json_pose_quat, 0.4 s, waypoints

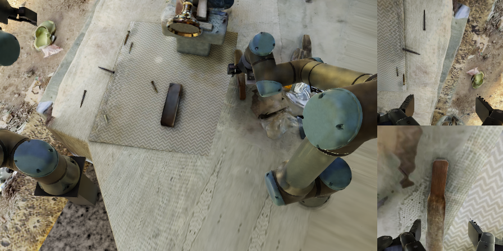R 443 -216 93, 30 6 -95, -11 99 2, 70. L 379 532 405, 47 0 -88, -1 100 0, 87. Camera -295 -17 1115, 43 1 -90, 5 -100 1
{"right": {"position": [0.443, -0.216, 0.093], "rotation": [0.154, -0.052, 0.986, 0.020], "gripper": 0.070}, "left": {"position": [0.379, 0.532, 0.405], "rotation": [0.242, -0.004, 0.970, 0.000], "gripper": 0.087}}

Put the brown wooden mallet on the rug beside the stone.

{"right": {"position": [0.443, -0.232, 0.092], "rotation": [0.160, -0.059, 0.985, 0.016]}, "left": {"gripper": 0.088}}
